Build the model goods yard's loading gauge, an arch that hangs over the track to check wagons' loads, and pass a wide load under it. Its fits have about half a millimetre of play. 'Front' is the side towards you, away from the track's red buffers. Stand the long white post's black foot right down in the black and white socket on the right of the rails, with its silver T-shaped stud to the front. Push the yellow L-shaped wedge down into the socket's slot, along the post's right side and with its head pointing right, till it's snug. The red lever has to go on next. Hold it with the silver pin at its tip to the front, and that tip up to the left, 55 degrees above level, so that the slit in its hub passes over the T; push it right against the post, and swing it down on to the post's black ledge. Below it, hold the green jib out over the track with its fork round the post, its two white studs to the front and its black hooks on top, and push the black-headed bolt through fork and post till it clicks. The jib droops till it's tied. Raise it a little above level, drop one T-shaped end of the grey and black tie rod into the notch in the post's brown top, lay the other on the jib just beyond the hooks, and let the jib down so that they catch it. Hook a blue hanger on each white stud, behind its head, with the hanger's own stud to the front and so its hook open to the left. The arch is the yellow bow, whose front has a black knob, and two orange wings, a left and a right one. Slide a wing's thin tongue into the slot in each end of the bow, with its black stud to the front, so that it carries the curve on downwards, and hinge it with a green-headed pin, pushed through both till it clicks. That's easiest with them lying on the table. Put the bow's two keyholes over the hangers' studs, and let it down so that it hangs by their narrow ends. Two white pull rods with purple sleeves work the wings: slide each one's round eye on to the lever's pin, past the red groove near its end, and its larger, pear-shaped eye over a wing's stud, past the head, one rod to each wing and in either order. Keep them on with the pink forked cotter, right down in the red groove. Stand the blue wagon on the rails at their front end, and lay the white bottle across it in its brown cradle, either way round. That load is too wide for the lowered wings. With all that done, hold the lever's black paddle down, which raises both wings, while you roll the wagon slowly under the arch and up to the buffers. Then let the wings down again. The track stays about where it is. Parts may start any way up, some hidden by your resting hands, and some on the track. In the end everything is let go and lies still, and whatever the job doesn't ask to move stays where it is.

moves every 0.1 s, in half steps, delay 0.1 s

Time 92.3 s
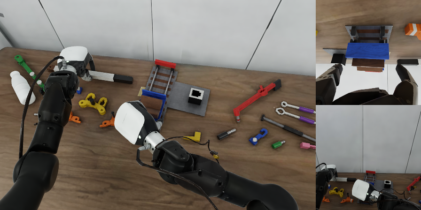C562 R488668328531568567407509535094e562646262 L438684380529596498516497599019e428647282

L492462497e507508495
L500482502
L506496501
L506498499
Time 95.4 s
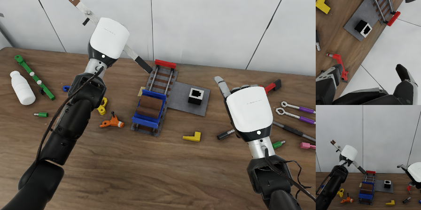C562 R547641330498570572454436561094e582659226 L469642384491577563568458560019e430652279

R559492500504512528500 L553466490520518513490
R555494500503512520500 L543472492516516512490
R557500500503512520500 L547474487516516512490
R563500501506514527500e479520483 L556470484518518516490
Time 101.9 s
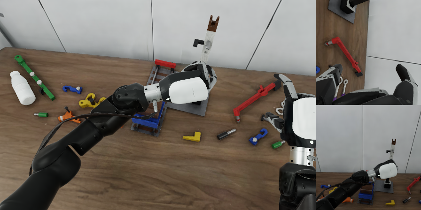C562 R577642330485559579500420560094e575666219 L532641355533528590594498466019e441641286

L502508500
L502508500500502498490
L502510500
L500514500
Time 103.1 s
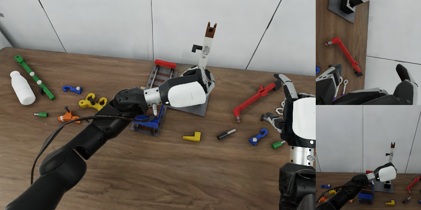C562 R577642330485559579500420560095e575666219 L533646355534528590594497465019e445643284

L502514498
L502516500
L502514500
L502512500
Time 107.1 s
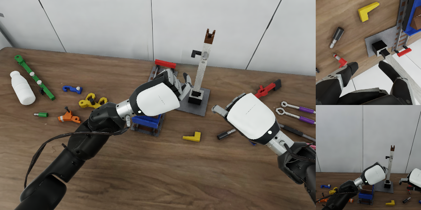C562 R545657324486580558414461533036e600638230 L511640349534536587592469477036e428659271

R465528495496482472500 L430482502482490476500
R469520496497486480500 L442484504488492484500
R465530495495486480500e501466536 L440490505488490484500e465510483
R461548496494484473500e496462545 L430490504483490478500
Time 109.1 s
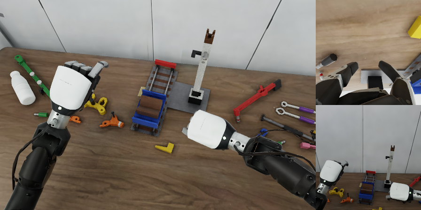C562 R530680321504586550402495517036e597626247 L460639351544557569555422529036e409669251

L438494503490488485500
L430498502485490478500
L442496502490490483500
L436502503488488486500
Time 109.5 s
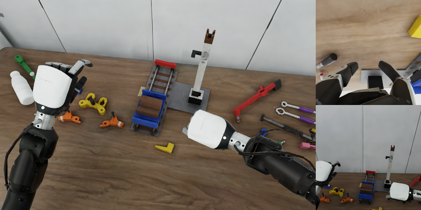C562 R531680321505586551401496517036e597624248 L447640352547558567542419541036e407670247

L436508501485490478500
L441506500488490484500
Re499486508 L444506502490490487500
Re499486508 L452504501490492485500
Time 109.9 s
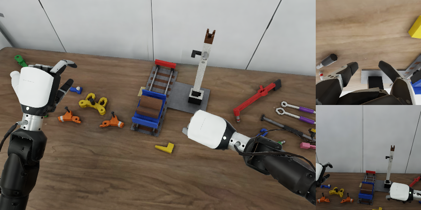C562 R531680321505586550402495517036e597624249 L439643352551559563531419550036e405671245

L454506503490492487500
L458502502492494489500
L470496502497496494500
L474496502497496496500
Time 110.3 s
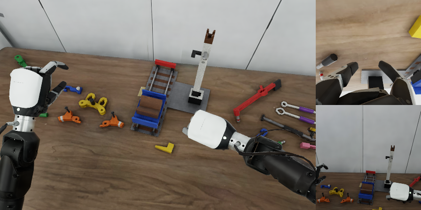C562 R531680321505586551402496517036e597623249 L433645352553559561524421556036e404671243

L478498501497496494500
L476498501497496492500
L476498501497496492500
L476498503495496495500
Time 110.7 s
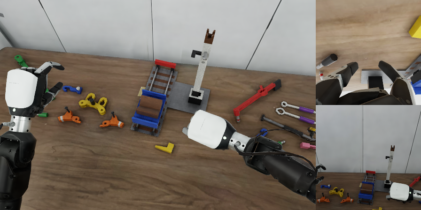C562 R531680321505586551402496517036e597622250 L430646352555558560520421558036e403671243

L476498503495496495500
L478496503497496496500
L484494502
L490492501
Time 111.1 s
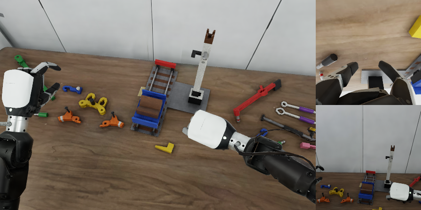C562 R531680321505586551402496517036e597622250 L427647352555559559518422561036e403671242

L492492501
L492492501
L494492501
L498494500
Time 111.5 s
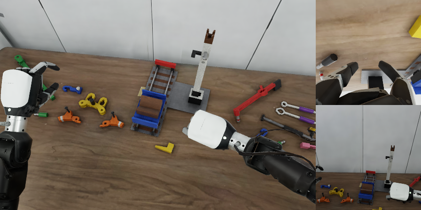C562 R531680321505586551402496517036e597622250 L426647352555559559517423561036e402671242

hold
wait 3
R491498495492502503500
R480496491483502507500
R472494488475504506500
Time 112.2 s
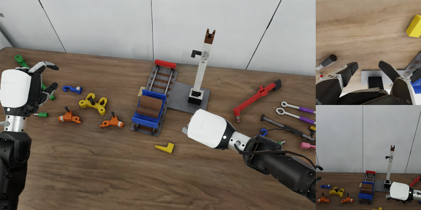C562 R530679321503589546402493519036e596622250 L426647352555559559517423561036e402671242

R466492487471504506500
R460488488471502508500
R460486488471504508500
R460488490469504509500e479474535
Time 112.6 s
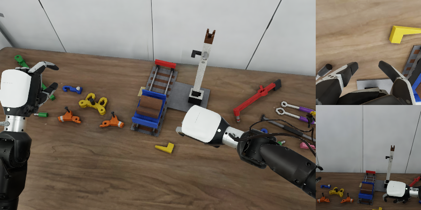C562 R524678318499596527403492525036e595620254 L426647352555559559517423561036e402671242

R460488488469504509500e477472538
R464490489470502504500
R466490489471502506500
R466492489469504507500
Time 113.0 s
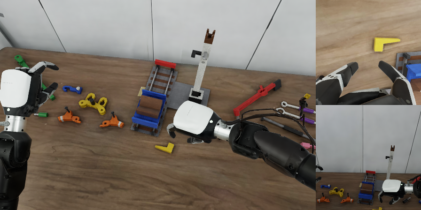C562 R517676316491600505405490531036e591616259 L426647352555559559517423561036e402671242

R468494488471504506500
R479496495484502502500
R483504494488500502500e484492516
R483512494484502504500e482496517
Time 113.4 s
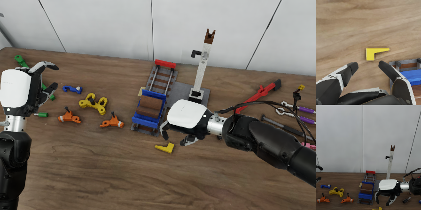C562 R512675314487598488407492536036e588616263 L426647352555559559517423561036e402671242

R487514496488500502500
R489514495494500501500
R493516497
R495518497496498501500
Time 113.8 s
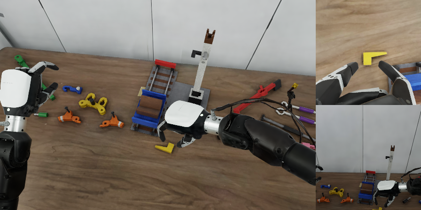C562 R510677314485597482408492537036e585616264 L426647352555559559517423561036e402671242

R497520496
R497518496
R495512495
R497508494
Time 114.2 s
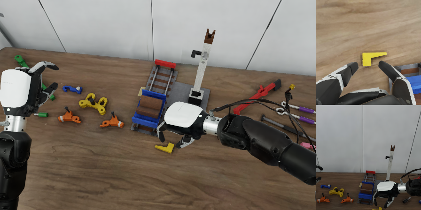C562 R510679314484597481408492538036e584617265 L426647352555559559517423561036e402671242

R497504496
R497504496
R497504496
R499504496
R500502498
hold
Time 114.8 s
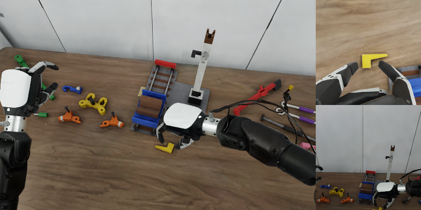C562 R509680313484597480407493537036e584618265 L426647352555559559517423561036e402671242

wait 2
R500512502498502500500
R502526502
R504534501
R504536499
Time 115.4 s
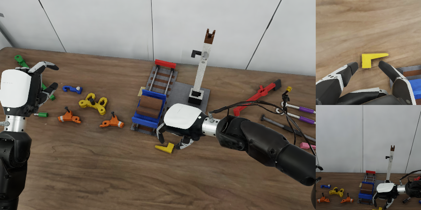C562 R510683314484597480408493538036e583620265 L426647352555559559517423561036e402671242

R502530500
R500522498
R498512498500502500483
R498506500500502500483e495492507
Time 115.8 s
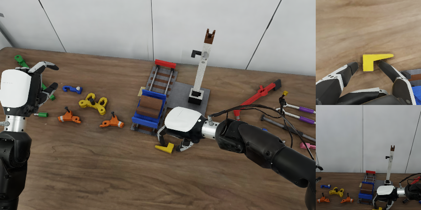C562 R510687314484597480408493538031e582622265 L426647352555559559517423561036e402671242

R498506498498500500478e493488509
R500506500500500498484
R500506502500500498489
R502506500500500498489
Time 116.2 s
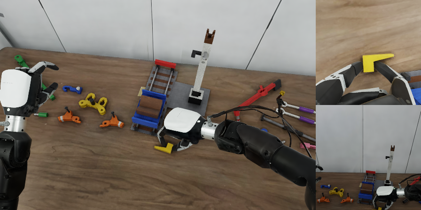C562 R509688314483596480408492538016e581621266 L426647352555559559517423561036e402671242

R502504502500502498489
R504504501
R504496499
R504488497e505476505
R503470493e511464505
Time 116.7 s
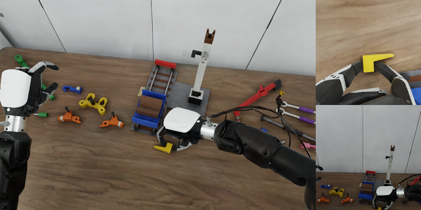C562 R509688313483596479408492539016e582620266 L426647352555559559517423561036e402671242

R505454491
R501446492
R501448492
R499466496
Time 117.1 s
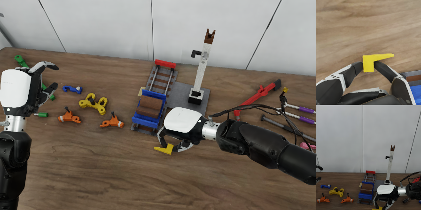C562 R509681311484596479408493538016e584615266 L426647352555559559517423561036e402671242

R500482502
R502492502
R502494502
R502496502
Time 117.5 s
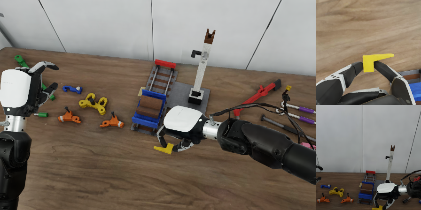C562 R509679310484597479408493538016e585613265 L426647352555559559517423561036e402671242

R501496504
R500496502
R500496502
hold
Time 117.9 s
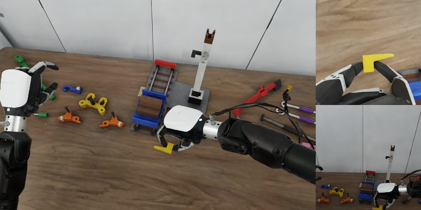C562 R509678311484597480408493538016e585613265 L426647352555559559517423561036e402671242

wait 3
R500506500
R500512502500498500490
R498512500
R498516502
R496518501
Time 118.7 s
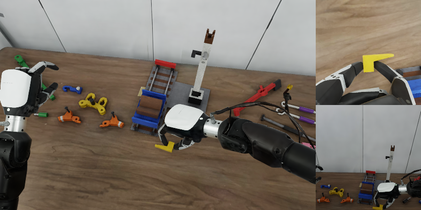C562 R510679312485597480408493539016e585613266 L426647352555559559517423561037e402671242

R498518502
R498514500
R498514500
R498516500
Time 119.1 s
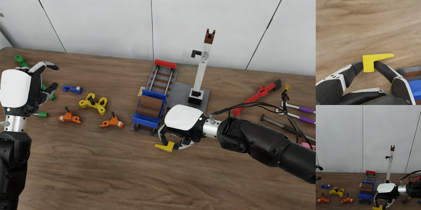C562 R510681313484597480408493539016e584615266 L426647352555559559517423561037e402671242

R498518500
R498516500
R498516500
R498516500e489502508
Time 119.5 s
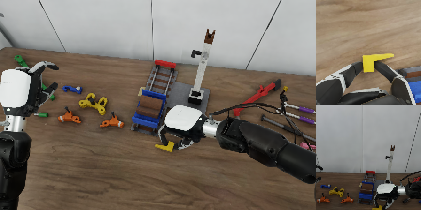C562 R510683314484597480408493539016e583616266 L426647352555559559517423561037e402671242

R498518500e487502508
R500516498
R496510503
R497512505
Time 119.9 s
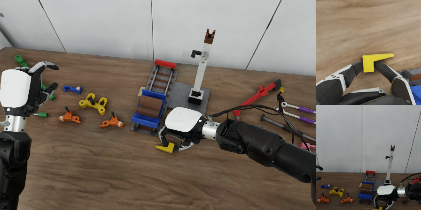C562 R510686314485597480408494539016e581617267 L426647352555559559517423561037e402671242

R496510503
R498508498
R497506496
R497504496
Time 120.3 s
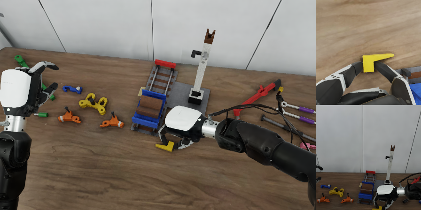C562 R510687315484597480408493539016e581617268 L426647352555559559517423561037e402671242

R497504496
R497504496
R497502496
hold
hold
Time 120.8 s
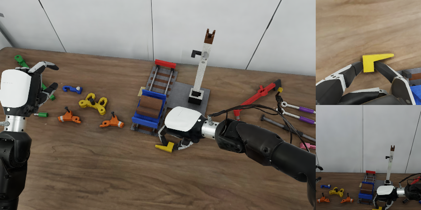C562 R510687315484597480408493539016e580618268 L426647352555559559517423561037e402671242

hold
R500500500500500500523
R498498502500500500523
R500498502500500500515
R500498502500500500505
R502486502
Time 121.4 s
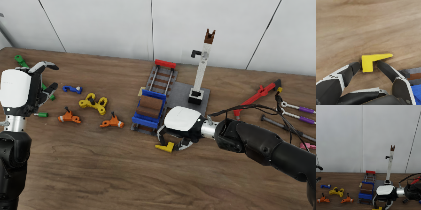C562 R510687315484597480408492538029e580617268 L426647352555559559517423561037e402671242

R504474501
R504460501
R505450503
R503450506
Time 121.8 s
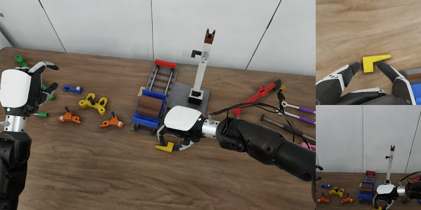C562 R510682313484596479408493538029e582614268 L426647352555559559517423561037e402671242

R503454508
R503472504
R503486504
R503496504
